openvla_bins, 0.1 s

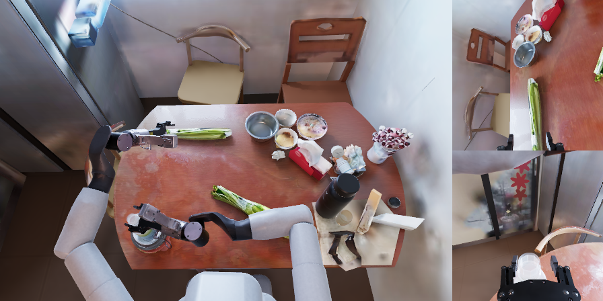R -323 231 984, -92 -14 38, 32 -83 46, 59. L -217 -68 1111, 52 -14 84, 0 99 17, 58. Camera 1241, -2 -49 -87

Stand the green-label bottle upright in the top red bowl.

129 127 127 128 128 128 217 128 128 128 128 128 128 209
